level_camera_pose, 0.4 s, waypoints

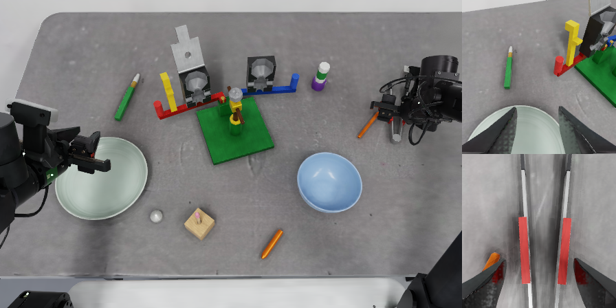R 410 691 463, 11 89 44, 97 1 -25, 57. L -243 495 294, 21 57 79, 97 0 -26, 33. Camera 713, 0 89 46, 100 0 0
R603673366511589544597501475057 L439624324521557579597500474033

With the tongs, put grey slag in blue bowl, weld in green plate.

R604675367512588545597500474058 L439624324521557579597500474034
